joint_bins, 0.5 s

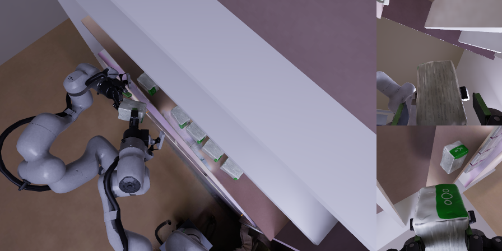R joints 12 -36 49 -122 30 156 102, 223 279 276, 50 70 -50, -49 -25 -84, 51. L joints 3 -45 49 -145 -60 65 -14, 240 338 251, 13 -97 21, 47 24 85, 88. Camera 164 -108 1237, 19 20 -96, 73 -68 0

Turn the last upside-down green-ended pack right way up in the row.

128 128 128 128 128 128 128 32 124 136 140 137 134 120 131 255
